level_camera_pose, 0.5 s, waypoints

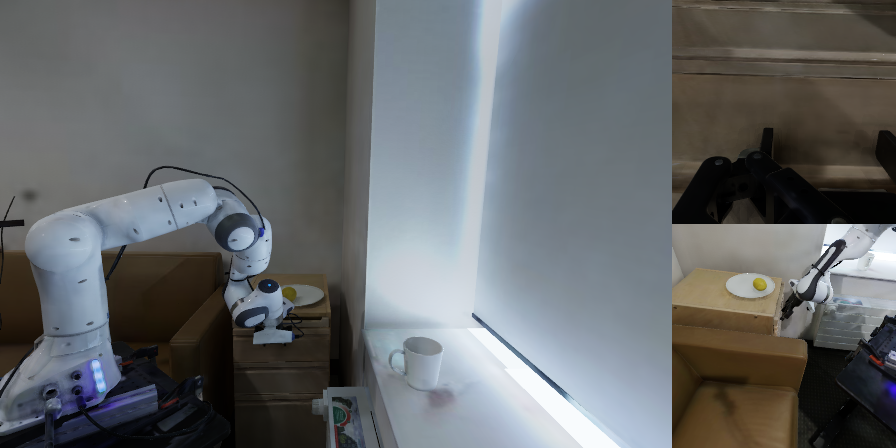R -233 654 1248, -4 87 49, -100 0 -7, 77. Camera 732, 0 13 99, 100 -2 0
R442664562496587549400500493077

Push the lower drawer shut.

R443664563497587549400500494076
